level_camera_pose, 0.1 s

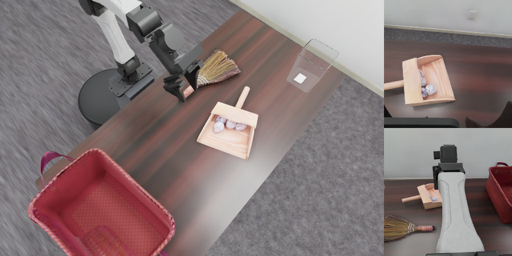R -9 733 496, 59 66 -48, -62 -2 -79, 57. Camera 959, 0 89 45, 100 -1 0
R498683374559566452438498421057

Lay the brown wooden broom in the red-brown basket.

R497688382562572467459493409056
